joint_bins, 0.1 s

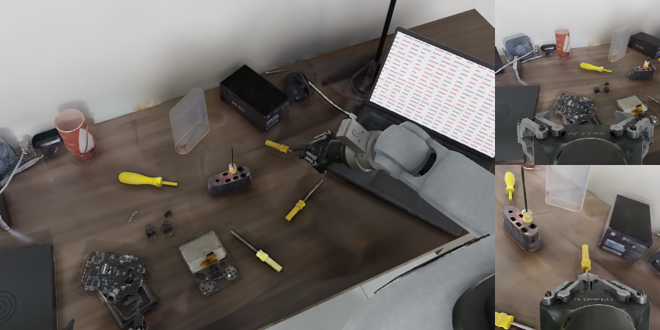R joints -63 64 6 100 -2 -39 -22, 528 -117 29, 65 37 -66, 63 -75 20, 3. L joints 129 -72 -75 -135 -28 31 31, 296 353 171, 78 -19 -60, -24 -97 0, 102. Camera 5 233 971, 48 -22 -85, -41 -91 0

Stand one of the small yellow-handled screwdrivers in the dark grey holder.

128 128 128 129 128 126 127 0 128 128 128 128 128 128 128 255
